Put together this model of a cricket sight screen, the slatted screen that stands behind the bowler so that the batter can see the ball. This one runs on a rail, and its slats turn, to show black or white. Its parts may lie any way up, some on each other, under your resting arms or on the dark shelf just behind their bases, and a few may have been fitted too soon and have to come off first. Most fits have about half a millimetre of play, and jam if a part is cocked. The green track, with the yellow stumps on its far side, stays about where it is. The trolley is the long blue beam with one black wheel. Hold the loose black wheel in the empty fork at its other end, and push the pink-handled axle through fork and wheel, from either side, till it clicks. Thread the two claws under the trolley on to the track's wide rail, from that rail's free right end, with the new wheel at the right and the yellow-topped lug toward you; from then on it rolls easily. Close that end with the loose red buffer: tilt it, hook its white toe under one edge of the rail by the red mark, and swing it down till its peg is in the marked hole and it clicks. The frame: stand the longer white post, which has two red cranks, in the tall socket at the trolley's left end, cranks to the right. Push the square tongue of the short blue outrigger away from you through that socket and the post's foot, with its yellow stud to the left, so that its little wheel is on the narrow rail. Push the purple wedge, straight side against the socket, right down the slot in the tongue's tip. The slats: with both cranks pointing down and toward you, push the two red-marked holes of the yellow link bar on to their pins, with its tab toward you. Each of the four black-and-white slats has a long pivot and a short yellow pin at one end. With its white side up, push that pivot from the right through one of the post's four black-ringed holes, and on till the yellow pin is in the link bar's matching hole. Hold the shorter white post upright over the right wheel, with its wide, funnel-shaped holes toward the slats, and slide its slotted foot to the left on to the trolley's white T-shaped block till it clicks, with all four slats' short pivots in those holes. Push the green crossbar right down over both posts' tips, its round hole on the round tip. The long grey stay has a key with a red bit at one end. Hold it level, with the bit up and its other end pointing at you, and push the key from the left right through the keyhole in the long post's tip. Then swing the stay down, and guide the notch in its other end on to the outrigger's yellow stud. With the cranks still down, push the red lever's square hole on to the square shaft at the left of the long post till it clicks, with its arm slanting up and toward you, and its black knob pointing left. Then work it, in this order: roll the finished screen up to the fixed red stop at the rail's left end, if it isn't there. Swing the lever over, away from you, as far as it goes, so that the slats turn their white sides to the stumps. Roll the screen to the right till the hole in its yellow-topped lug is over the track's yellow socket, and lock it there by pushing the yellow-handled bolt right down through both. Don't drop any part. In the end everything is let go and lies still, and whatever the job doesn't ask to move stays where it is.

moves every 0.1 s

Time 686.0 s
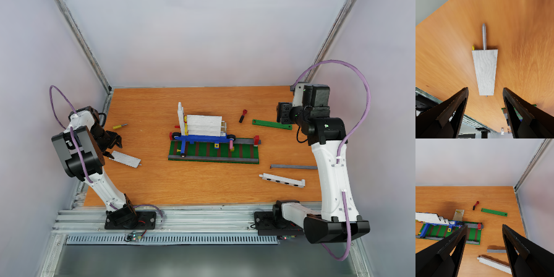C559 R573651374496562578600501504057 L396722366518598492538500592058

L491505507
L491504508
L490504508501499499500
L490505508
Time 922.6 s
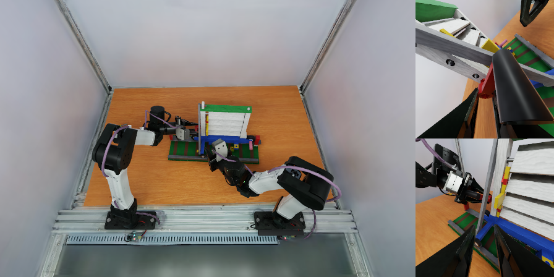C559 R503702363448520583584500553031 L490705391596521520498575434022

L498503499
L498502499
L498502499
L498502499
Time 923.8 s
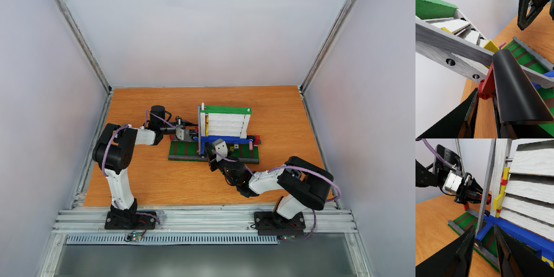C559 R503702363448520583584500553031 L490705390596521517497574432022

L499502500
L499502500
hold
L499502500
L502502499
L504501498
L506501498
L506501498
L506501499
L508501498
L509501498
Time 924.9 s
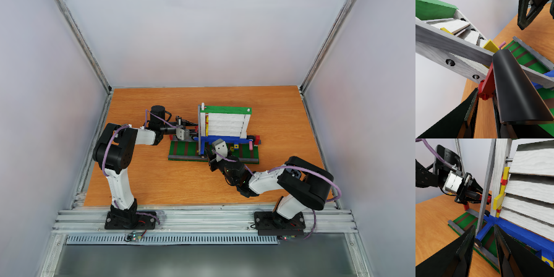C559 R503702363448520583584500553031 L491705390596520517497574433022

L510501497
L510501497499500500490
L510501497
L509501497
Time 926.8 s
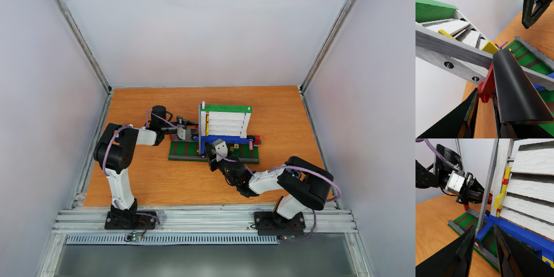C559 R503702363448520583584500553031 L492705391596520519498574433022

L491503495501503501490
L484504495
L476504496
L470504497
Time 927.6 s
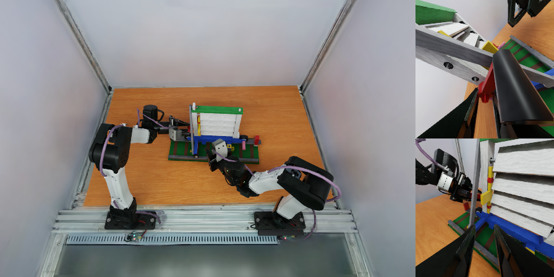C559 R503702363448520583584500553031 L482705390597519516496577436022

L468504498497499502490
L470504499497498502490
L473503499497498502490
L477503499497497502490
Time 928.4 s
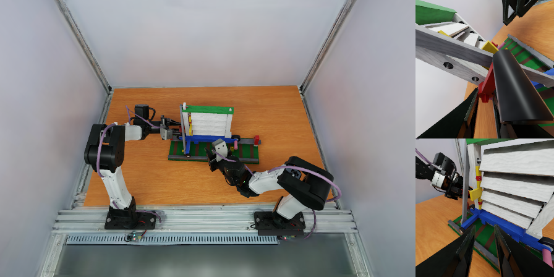C559 R503702363448520583584500553031 L473705391597519515495577436022

L483503500497497502490
L483503500497497502490
L483503500497497501490
L484503501498497501490
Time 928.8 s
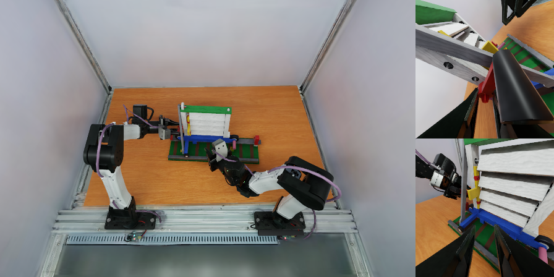C559 R503702363448520583584500553031 L471705391597519515495577436022

L486503501498497501490
L487503501498497502490
L489503501497497502490
L489503501497497502490
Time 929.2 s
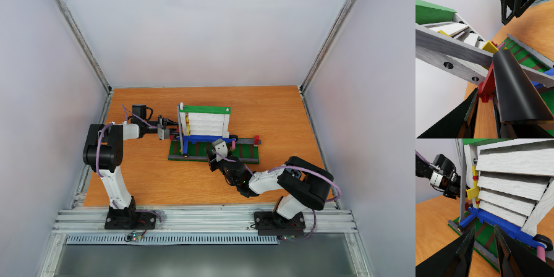C559 R503702363448520583584500553031 L470705391597519515495577436022

L489503501497496501490
L489503501498496501490
L490503501498497501490
L492502500498497501490
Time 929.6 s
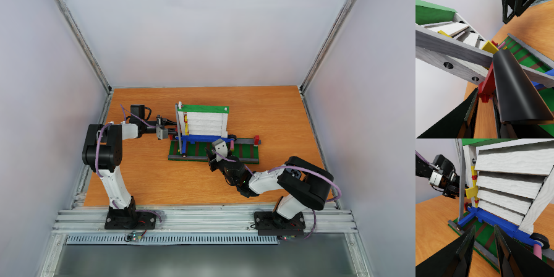C559 R503702363448520583584500553031 L468705391597519516496576435022

L496503499
L500502499
L501502499
L501502499
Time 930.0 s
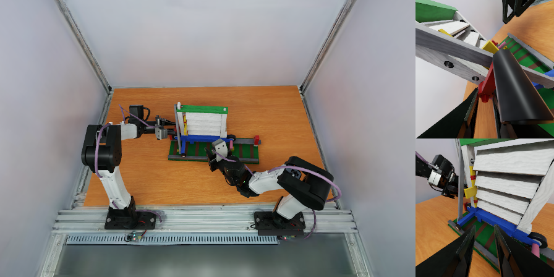C559 R503702363448520583584500553031 L468705391597519517496576435022

L501502499
L501502499
L501501499
L501501499
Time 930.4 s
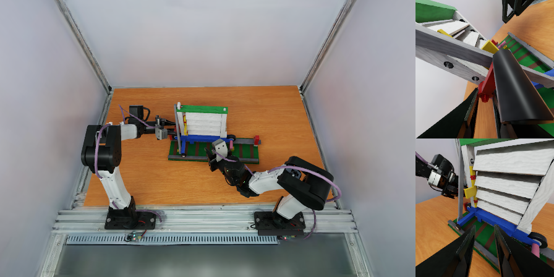C559 R503702363448520583584500553031 L467705391597520517496576435022

L501501499
hold
hold
L501501500499500500516
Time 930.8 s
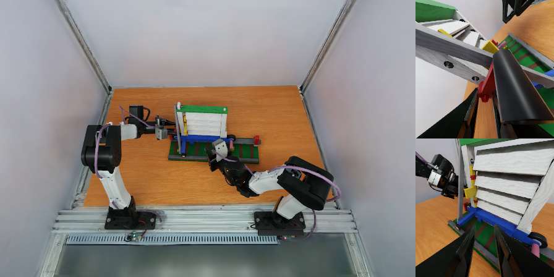C559 R503702363448520583584500553031 L467705391596520517496576435022

L501501500499500500516
L500501500500500500515
L501494500502502498500
L501493500502503498500
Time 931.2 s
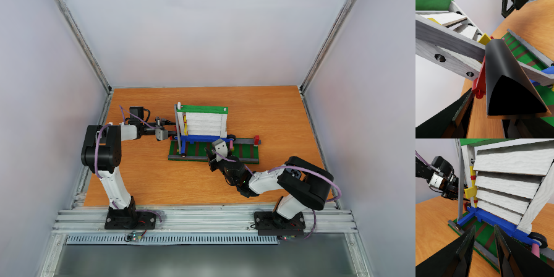C559 R503702363448520583584500553031 L467708391595523519496573432037

L502493500503503498500
L502492501503503498500
L502492501503503498500
L501492501503502498500
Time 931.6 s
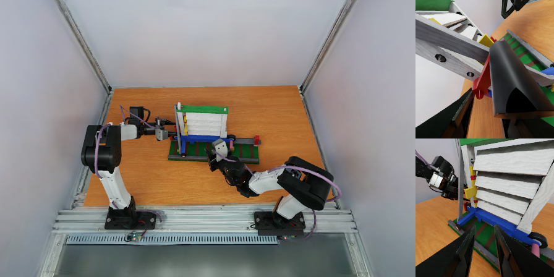C559 R503702363448520583584500553031 L467707391596523519496573432037

L497493499502502498500
L492495496501502498500
L489495496
L486495497
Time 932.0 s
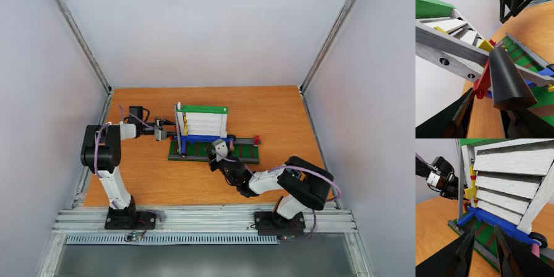C559 R503702363448520583584500553031 L466706390596521517495574432037

L485495497
L486495497
L487495496
L487494497
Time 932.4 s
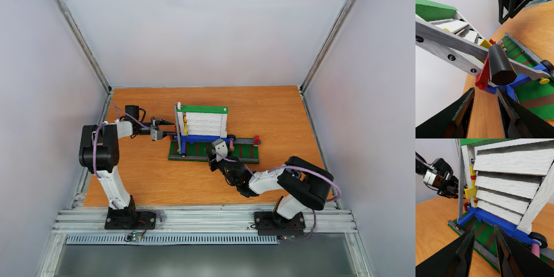C559 R503702363448520583584500553031 L462706389596521517495574433037

L488495496
L488495496
L488496496498500499500
L488496497497499499500
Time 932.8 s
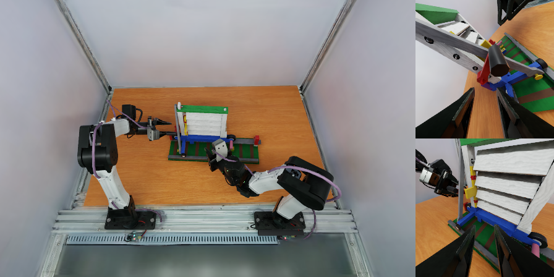C559 R503702363448520583584500553031 L459704389596522517495574433037

L489497496492498498500
L489499494488498497500
L487499493482497497500
L484499494477495497500
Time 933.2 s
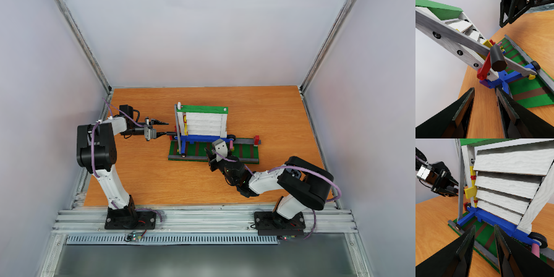C559 R503702363448520583584500553031 L456704388596522517497569428037

L479498493475493498500
L476496491474492500500
L474487483481490504500
L473480476488488509500
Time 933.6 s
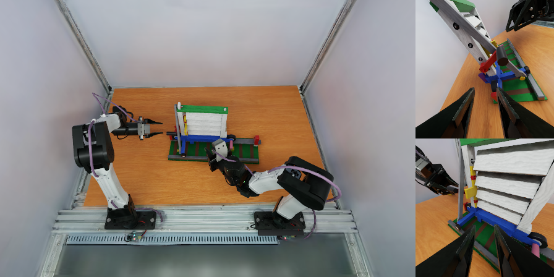C559 R503702363448520583584500553031 L450703387595523519504553415037

L483478469500490514500
L493476465509491518500
L504486471514494518500
L507498481517494517500
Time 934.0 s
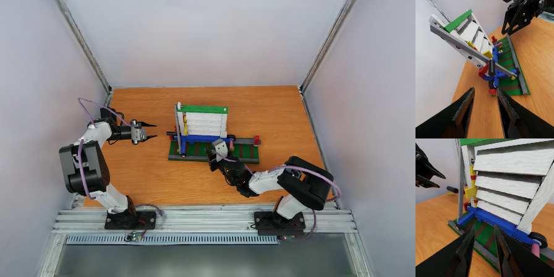C559 R503702363448520583584500553031 L446693376589534530504561421037

L510507491516495514500
L513510497514496512500
L508507503511496509500
L507504506509496506500
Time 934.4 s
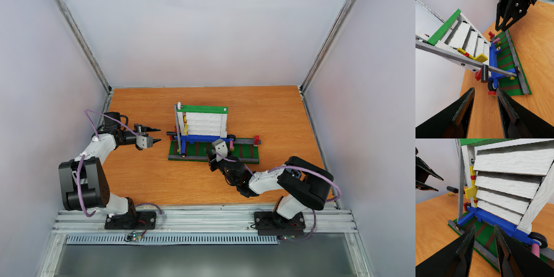C559 R503702363448520583584500553031 L451694373586537535499570428037

L506504507507496505500
L508504504506497504500
L505503503505497504500
L504503502504497503500
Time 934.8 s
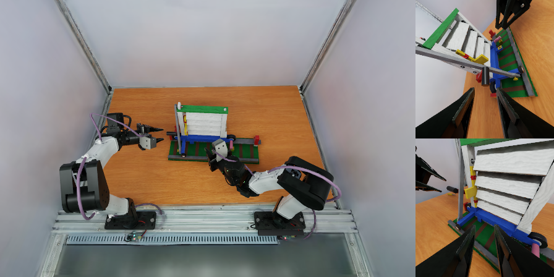C559 R503702363448520583584500553031 L453695374585537537498573431037

L504504501503497503500
L507505500502498502500
L506505499502498502500
L503503500502498502500
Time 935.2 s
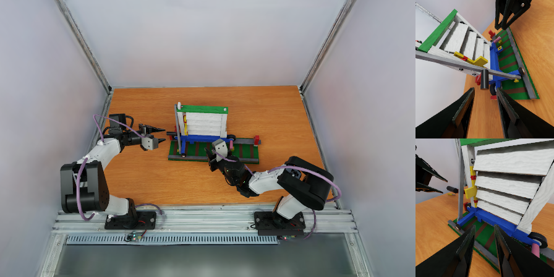C559 R503702363448520583584500553031 L455695374585537537497574432037

L500503501502497502500
L500502501502497502500
L500502501502497502500
L500503500501497503500
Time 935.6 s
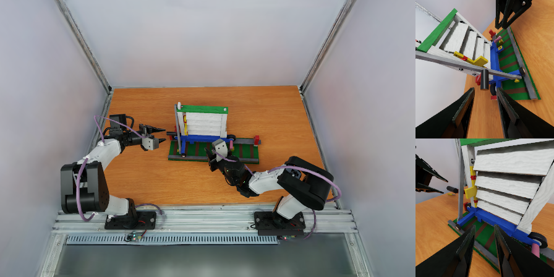C559 R503702363448520583584500553031 L455696374585537538498574433037

L499502500501498502500
hold
L499502501
hold
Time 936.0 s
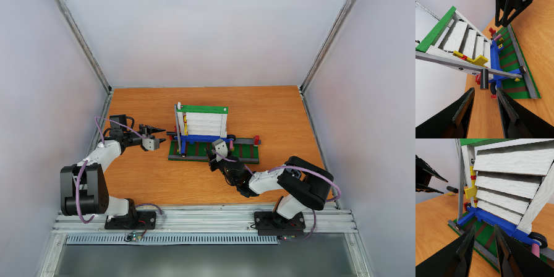C559 R503702363448520583584500553031 L455696374584538539497575434037

hold
hold
hold
L504500503500500500492
L508501507501500499492
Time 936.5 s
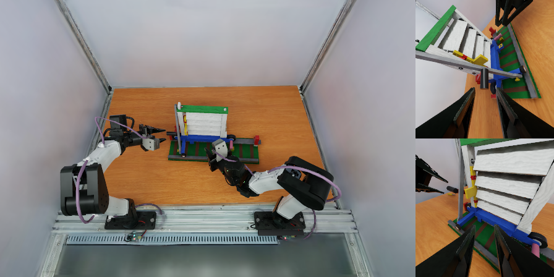C559 R503702363448520583584500553031 L455696374584538540498575434033

L512502508501500499494
L513505508
L509506507
L507506507
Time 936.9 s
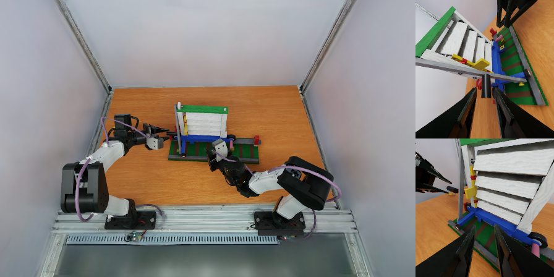C559 R503702363448520583584500553031 L459696376584537540498576435030

L506506507
L506506506
L507507504
L507507503499501500500
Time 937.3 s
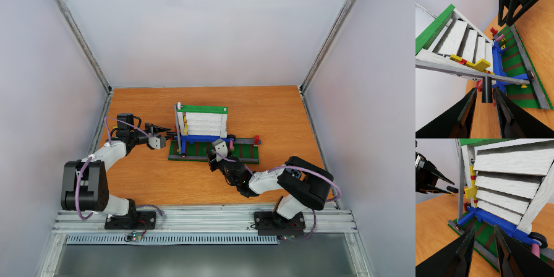C559 R503702363448520583584500553031 L461697377584536540498576435030

L508508503
L506507503
L503505503
L501503502
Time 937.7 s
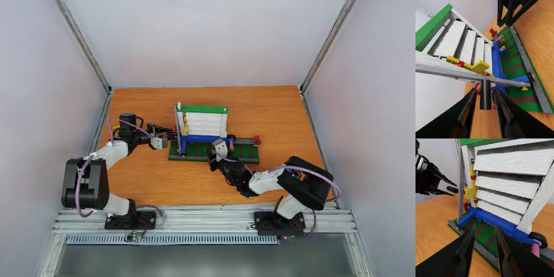C559 R503702363448520583584500553031 L463698377585536539497576435030

L500503502
L500503501
L500503501
L500503501
L500503501
L500502501
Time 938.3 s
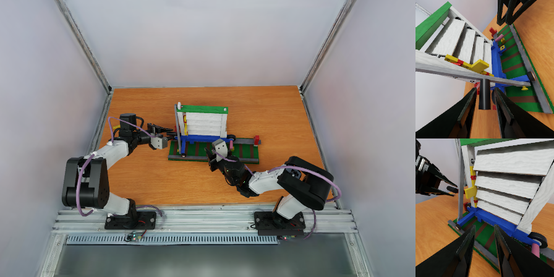C559 R503702363448520583584500553031 L463699378584537539497575434030

hold
hold
hold
L501499500500500500490
L500499500500500500490
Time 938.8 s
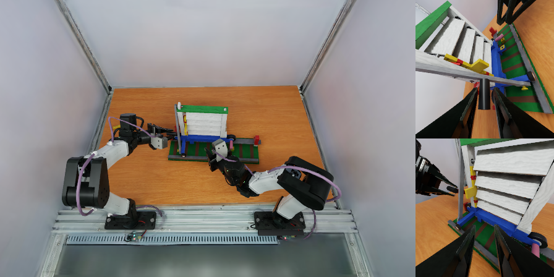C559 R503702363448520583584500553031 L463699378584537539497575434024

L500499500500500500493
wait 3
L500499499497500500500
L500498499493500500500
L500495501491500500500
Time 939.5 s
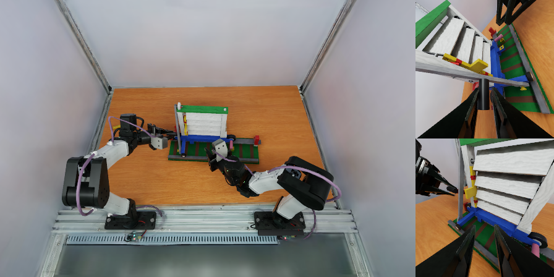C559 R503702363448520583584500553031 L463699377584538538497574432021

L500492504491500500500
L501490506491500500500
L501491505491500500500
L501491505490500500500
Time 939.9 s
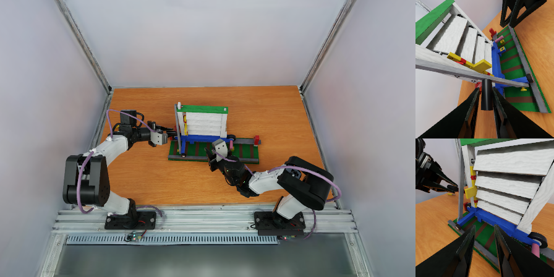C559 R503702363448520583584500553031 L463697379584540536497569428021

L501491506490500501500
L500491507490500501500
L500491507491501501500
L500491507491501500500
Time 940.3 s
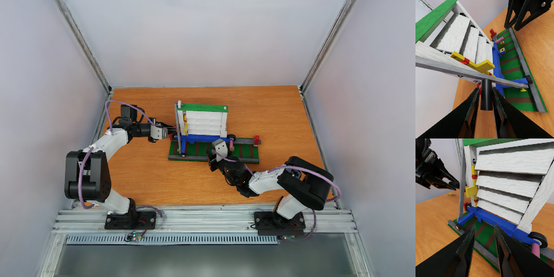C559 R503702363448520583584500553031 L463695381584544531497562421021

L500491508491501500500
L500490508492501500500
L500490509492501500500
L500490509492501500500
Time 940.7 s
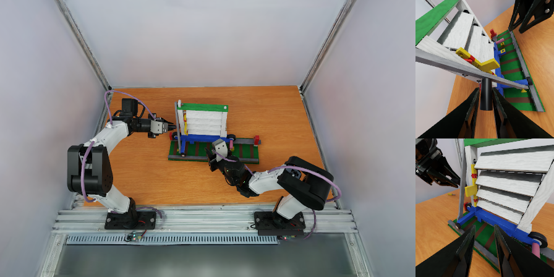C559 R503702363448520583584500553031 L463694383584546528497555417021

L500491509492501500500
L501492509491501500500
L501492509491501500500
L501493510491501500500
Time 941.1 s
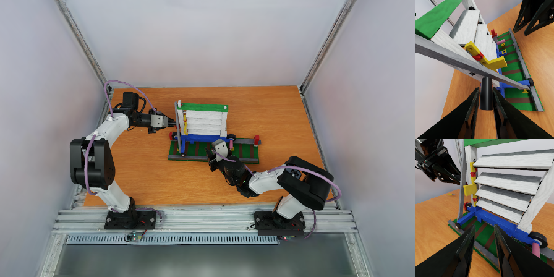C559 R503702363448520583584500553031 L463692387584549524497548412021

L501493510491501501500
L501495509490501501500
L501496508490501501500
L501497508489501500500
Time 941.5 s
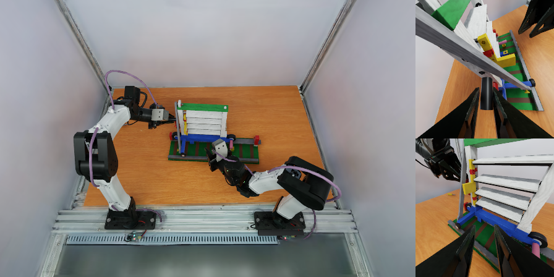C559 R503702363448520583584500553031 L463692392584551519497540408021

L500498508489501500500
L501499508489501500500
L501499507489501500500
L501500507489501500500
